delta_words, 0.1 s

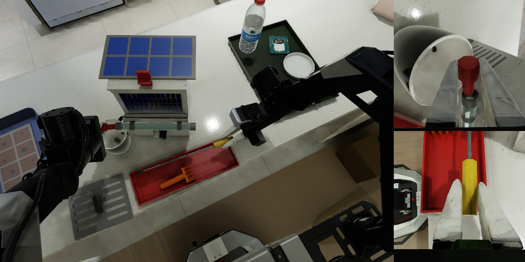R 80 654 237, -73 62 -28, -35 1 94, 16. L -253 592 248, -6 71 70, -5 -70 71, 20. Camera 717, 0 93 38, 100 0 0

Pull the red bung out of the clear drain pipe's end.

R left 18 down 22 near 6 tipaway 1 ccw 2 close 16 L right 24 up 4 away 2 cw 4 tipright 2 open 17
